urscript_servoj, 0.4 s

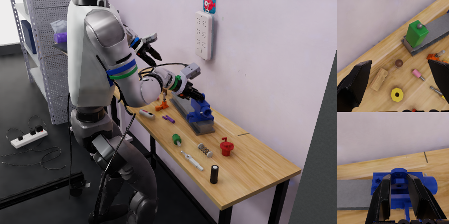R joints -27 -6 45 7 46 22 -58, 327 -1 118, 84 1 -54, 1 -100 1, 22. L joints -3 48 14 17 -18 17 -56, 264 306 149, 67 -39 -63, -50 -86 0, 80. Camera -87 -875 585, 28 83 -48, 95 -32 0
servoj([-0.4746, -0.1088, 0.7798, 0.1185, 0.7964, 0.3845, -1.0206]) # right
rq_move(185) # right
servoj([-0.0534, 0.8430, 0.2435, 0.2951, -0.3170, 0.3043, -0.9843]) # left
rq_move(0) # left

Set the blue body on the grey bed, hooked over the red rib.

servoj([-0.4282, -0.1078, 0.8345, 0.1444, 0.7072, 0.2679, -1.0056]) # right
rq_move(255) # right
